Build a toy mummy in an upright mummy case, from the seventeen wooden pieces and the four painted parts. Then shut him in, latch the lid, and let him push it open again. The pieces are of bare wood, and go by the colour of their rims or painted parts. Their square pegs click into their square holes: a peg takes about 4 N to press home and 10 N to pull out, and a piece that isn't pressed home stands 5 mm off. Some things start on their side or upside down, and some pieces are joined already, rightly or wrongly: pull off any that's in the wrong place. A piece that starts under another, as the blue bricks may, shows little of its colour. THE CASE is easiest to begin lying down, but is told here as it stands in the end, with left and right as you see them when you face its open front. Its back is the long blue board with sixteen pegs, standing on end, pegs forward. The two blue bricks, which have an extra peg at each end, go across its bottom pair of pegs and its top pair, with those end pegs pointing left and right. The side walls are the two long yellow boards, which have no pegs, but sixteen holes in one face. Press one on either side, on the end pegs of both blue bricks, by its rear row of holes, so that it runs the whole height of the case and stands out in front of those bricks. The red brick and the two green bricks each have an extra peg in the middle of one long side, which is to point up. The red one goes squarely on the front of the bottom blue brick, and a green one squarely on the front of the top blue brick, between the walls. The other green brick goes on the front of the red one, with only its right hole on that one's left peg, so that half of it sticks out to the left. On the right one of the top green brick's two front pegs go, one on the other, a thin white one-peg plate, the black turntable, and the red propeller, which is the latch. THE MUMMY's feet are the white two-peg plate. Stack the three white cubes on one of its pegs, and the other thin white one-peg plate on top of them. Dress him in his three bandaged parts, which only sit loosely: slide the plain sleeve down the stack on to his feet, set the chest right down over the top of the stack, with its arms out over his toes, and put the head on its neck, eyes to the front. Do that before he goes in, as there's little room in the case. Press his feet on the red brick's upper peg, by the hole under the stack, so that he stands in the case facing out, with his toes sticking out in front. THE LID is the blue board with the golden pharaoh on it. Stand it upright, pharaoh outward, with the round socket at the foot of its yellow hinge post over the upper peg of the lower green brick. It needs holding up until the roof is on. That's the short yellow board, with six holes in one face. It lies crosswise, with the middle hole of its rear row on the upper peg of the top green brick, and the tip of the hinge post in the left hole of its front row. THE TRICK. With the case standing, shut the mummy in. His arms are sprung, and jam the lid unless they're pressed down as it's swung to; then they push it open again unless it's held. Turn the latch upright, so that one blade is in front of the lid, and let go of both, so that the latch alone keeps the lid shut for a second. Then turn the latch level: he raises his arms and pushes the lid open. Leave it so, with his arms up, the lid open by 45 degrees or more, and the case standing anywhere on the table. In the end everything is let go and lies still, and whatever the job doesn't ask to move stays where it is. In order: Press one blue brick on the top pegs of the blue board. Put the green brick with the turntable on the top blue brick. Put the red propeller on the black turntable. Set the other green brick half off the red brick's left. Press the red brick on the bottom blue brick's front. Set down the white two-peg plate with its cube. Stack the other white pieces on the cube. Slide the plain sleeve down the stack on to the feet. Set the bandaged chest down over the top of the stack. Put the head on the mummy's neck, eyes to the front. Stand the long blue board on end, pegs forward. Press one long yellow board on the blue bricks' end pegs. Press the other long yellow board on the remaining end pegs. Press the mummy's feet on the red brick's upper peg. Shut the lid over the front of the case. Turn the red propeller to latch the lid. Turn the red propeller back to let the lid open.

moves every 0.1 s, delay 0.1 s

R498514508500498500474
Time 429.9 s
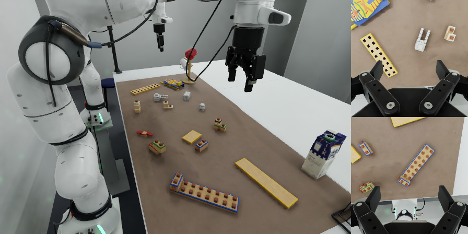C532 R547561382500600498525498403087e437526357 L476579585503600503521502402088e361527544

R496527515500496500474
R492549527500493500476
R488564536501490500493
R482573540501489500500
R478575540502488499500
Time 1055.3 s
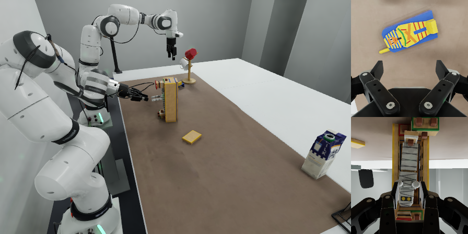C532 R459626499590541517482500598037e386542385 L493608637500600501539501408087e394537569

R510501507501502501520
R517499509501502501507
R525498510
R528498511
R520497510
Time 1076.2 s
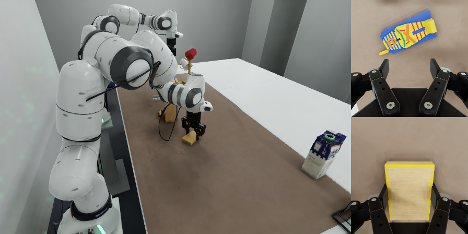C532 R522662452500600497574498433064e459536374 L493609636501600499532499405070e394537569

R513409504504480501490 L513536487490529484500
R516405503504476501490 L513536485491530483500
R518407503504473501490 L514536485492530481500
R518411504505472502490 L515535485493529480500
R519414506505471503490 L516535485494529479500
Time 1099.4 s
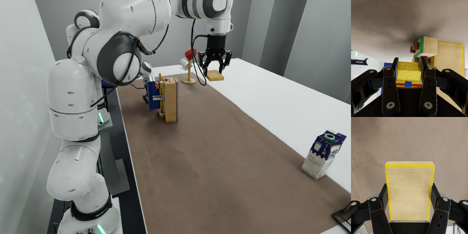C532 R541575449499600500599501517064e455533372 L467653518524553419594507532039e376528549

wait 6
L501501501
L502502501
L502503501
L502504500
L502505500
L502506500
L502506499
L502506499
L502507498
L502507498
L503507497
L503507497
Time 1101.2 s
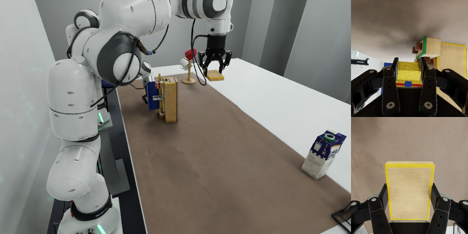C532 R541575449499600500599501516064e455533372 L466653517523553419594508532039e376528548

L504507497
L504507497
L505507498
L505508498
L505508499
L505509499
L505509500
L504508500
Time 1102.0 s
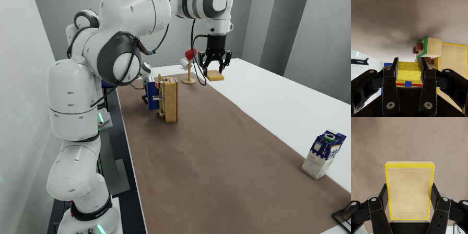C532 R541575449499600500599501516064e455533372 L467653517523553418594508532039e376528548

L504507500
L504507500
L504506500
L504506499
L504504499
L504503499
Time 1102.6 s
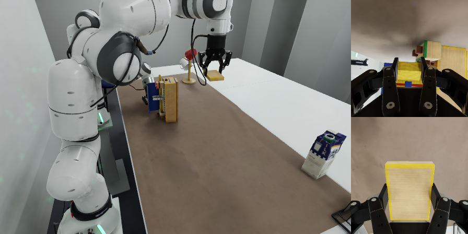C532 R541575449499600500599501516064e455533372 L467654517524553419594508533039e377529549

L503502499
L502502499
L502502499
L502502499
L500502500
L499502501
L499502502502500500490
L498502502
L499503502
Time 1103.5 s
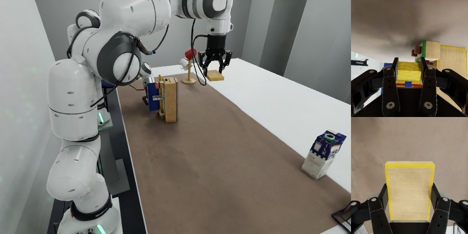C532 R541575449499600500599501516064e455533372 L467655517524553419594507532039e377529549

L499503501503500501490
L499504501504499501490
L499504501504499501490
L499504501504499502490
L499504501504499502490
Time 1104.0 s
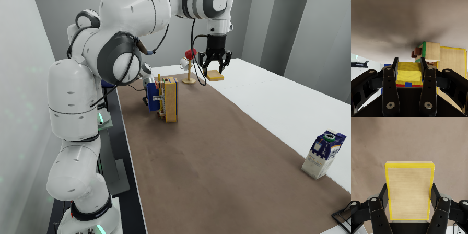C532 R541575449499600500599501516064e455533372 L467655517524554419594507532039e377529549

L499504501503499502490
L499503501502499502490
L498502501
L498502501
L498502501
L498502501
L498502501
L498502501
L498502501
L498502501
L499500501500500501490
L500497500499500500490
L500495501500500501490
L500494501502500501490
L500494502503500502490
L499493503505500502490
L499493504506500503490
L499493504507500504490
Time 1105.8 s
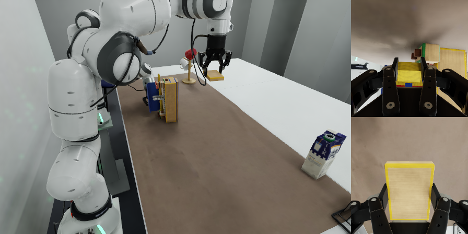C532 R541575449499600500599501516064e455533372 L467656517524556420595506532039e377529549

L498493504507500504490
L497493504507500504490
L496494504506501503490
L496494504505501503490
L496494504504501503490
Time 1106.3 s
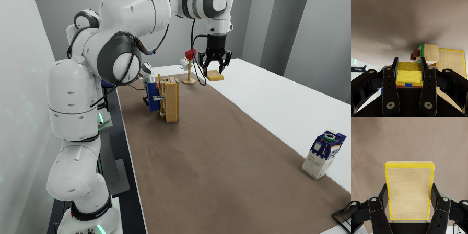C532 R541575449499600500599501516064e455533372 L468656517523558422594506533039e376529548

L496494504504500503490
L496494504504500503490
L496494504503500503490
L496494503502500502490
L496495502
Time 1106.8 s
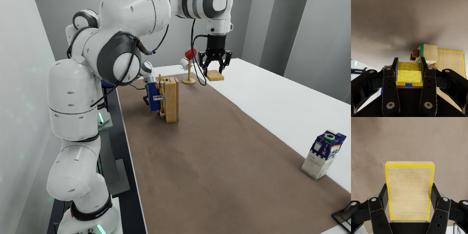C532 R541575449499600500599501516064e455533372 L468655518522561424594506532039e375528547

L496497501
L495499500
L495500499
L495501499
L496500499
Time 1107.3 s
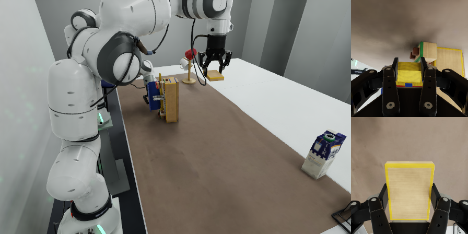C532 R541575449499600500599501516064e455533372 L468654518522563425594507533039e374528546

L498499499
hold
hold
hold
hold
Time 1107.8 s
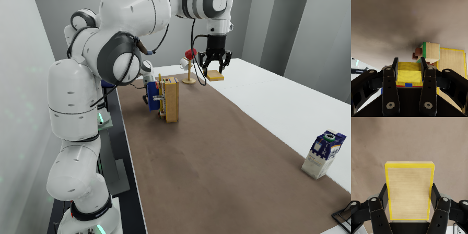C532 R541575449499600500599501516064e455533372 L467654518521562424594507532039e373528546

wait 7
L501501501501501500490
L501502502501502500490
L501504502
L502505502
L502506502
L502506501
L502507501
L502507500
L502507500
L502508499
L502508499
L502508498
L502508498
L502508497
L502508497
L502508497
L502508496
L502508495
L503508495
L503508496
L504507498
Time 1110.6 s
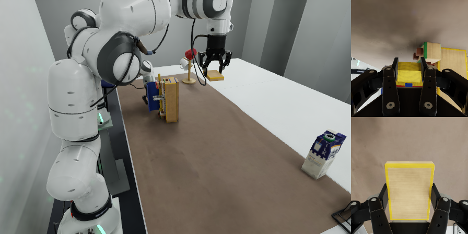C532 R541575449499600500599501516064e455533372 L467655517520562424595507531039e374528546

L504506499
L505506499
L505505499
L505504498
L504504499
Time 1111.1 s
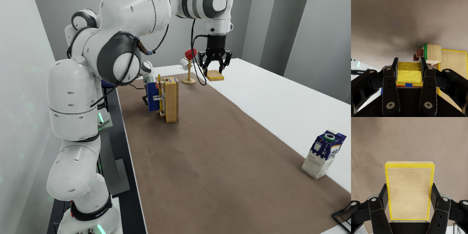C532 R541575449499600500599501516064e455533372 L467655517520562424595507531039e374528547

L503504499
L501503499
L500502499
hold
hold
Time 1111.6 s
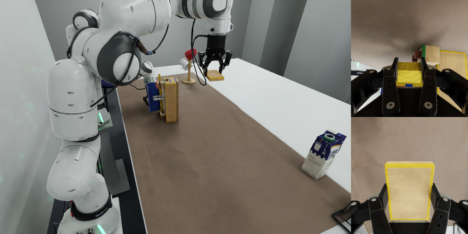C532 R541575449499600500599501516064e455533372 L468656517520562425595507531039e376528547

hold
L500500500501500500490
L500499501
L500498501503501500490
L500498501504501501490
L500497501505501501490
L500497501505500501490
L500496501506499502490
L500494501506499502490
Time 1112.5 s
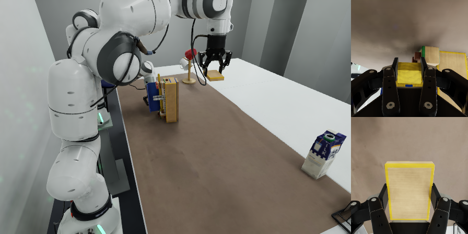C532 R541575449499600500599501516064e455533372 L468657517519565426596505529039e376528547

L499494501507498503490
L498493501507498503490
L497492500507498503490
L496491501507498503490
L496490501507498503490
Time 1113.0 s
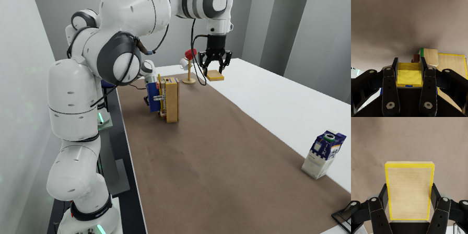C532 R541575449499600500599501516064e455533372 L469657517518570430596505529039e375528546

L496490501507498502490
L496490501507498502490
L496490501507498502490
L496490501506498502490
L496489501506498502490
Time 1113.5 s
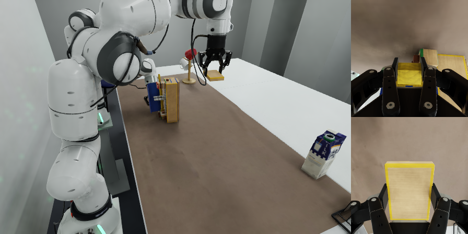C532 R541575449499600500599501516064e455533372 L469657517517574435596504529039e373528544

L495490501506498502490
L495490501506498502490
L495490501506498502490
L495490501505498502490
L495491501505498502490
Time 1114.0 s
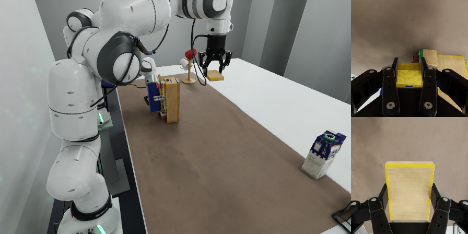C532 R541575449499600500599501516064e455533372 L469657517516577438596504529039e372528543

L495491501505498502490
L495492501504498502490
L495492501503498501490
L495492501502498501490
L495492501502497501490
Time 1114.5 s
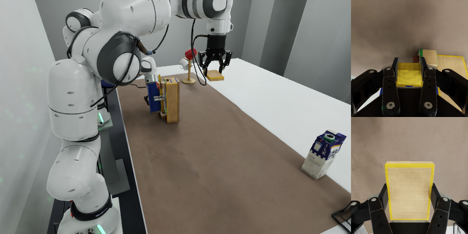C532 R541575449499600500599501516064e455533372 L469657517515579440596503529039e371528542

L495492501502497501490
L495492502502498501490
L495493502
L494495504
L494498504
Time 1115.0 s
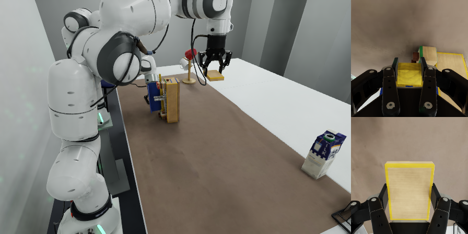C532 R541575449499600500599501516064e455533372 L469655516516580442595504531039e369528541

L494500503
L496501502
hold
hold
hold
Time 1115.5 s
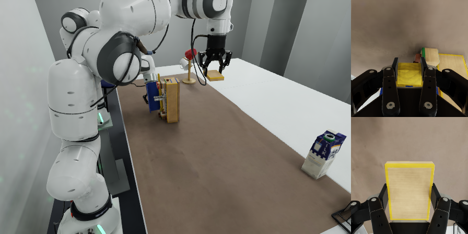C532 R541575449500600500599501516064e455533372 L467655517516581443595503531039e367527540

hold
L502499501
L502500501
L503500500
L503500500
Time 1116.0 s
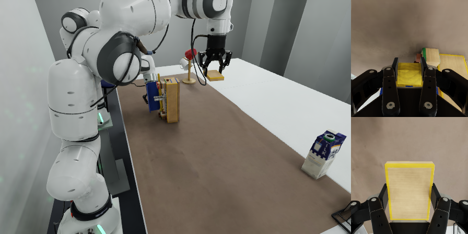C532 R541575449500600500599501516064e455533372 L467655517516580442595504531039e367527540

L503500499
L503500499
L503500499
L502500499
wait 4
L500499500
L500497500
L500496501501500500490
L500495501502500500490
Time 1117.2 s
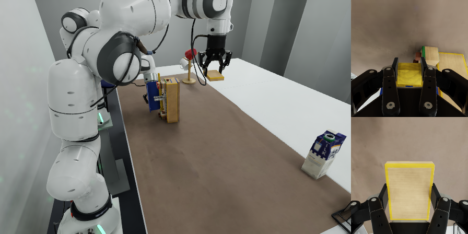C532 R541575449499600500599501516064e455533372 L468654517516580442595504531039e367527540

L499495501504500501490
L499494500505499502490
L499494499506498502490
L499494498507498502490
L499494497508498502490
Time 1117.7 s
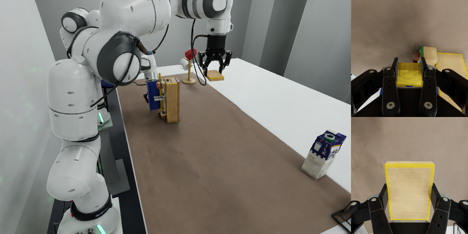C532 R541575449499600500599501516064e455533372 L468654518513582444595504530039e367527540

L499494498509498501490
L500494499509497501490
L500494499509497500490
L500494499509497500490
L501495499509497500490
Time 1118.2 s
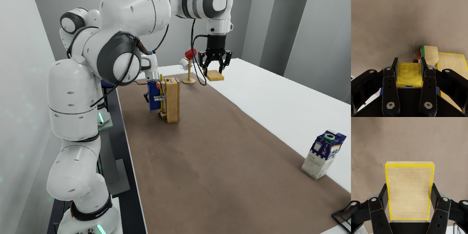C532 R541575449499600500599501516064e455533372 L468653517510586450595506529039e366527539

L501496499508497500490
L501497500507497499490
L501498500506497499490
L501499499505498499490
L501499499504498499490
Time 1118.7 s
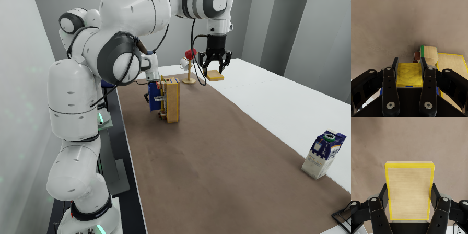C532 R541575449499600500599501516064e455533372 L468653516509589455595506530039e366528538

L501498499504498498490
L501498499503498498490
L501498499503498498490
L501498499503498498490
L500498499503498499490
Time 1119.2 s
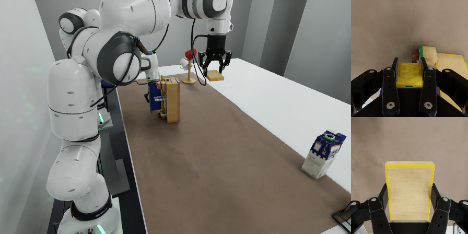C532 R541575449499600500599501516064e455533372 L469653516509589456595505530039e366528538

L499498500502498499490
L498498502
L498498503
L498498502
L499498501
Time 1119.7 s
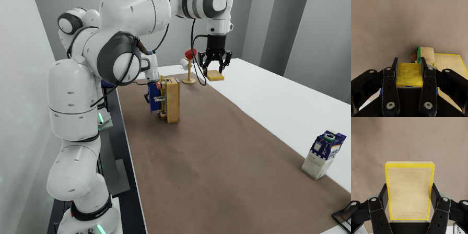C532 R541575449499600500599501516064e455533372 L469653516511590458595504532039e365528537

hold
hold
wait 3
L500498499
L498498499
L498499498
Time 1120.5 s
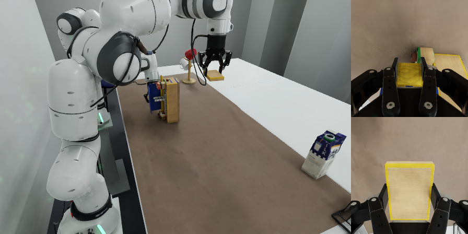C532 R541575449499600500599501516064e455533372 L469653516511590458595503532039e364528536

L497499497
L497500495
L497501494
L497502494
L497502493
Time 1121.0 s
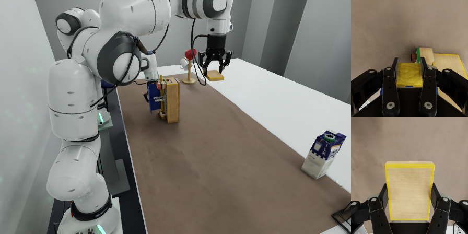C532 R541575449499600500599501516064e455533372 L468652516512590459595502532039e363528536

L497503494
L498503494
L498503494
L498502494
L498502495
L499502496
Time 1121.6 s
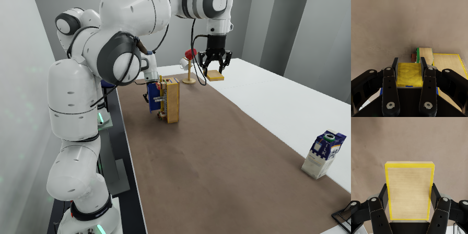C532 R541575449499600500599501516064e455533372 L468652515511590458595503532039e363528536

L500502498
hold
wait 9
L500501500499499499490
L500502500498499498490
L499503500497498498490
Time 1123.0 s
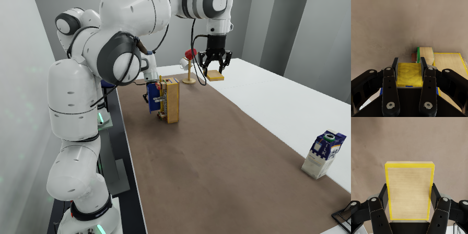C532 R541575449500600500599501516064e455533372 L468653514512589457595503533039e363528536

L499504501498498498490
L498505502498498499490
L499505502
L499505502499498499490
L499504502
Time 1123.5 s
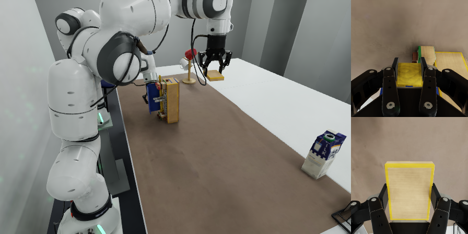C532 R541575449500600500599501516064e455533372 L467653514514588454594503534039e363528536

L499504502
L499503503
L499502503
L500502503
L500502503
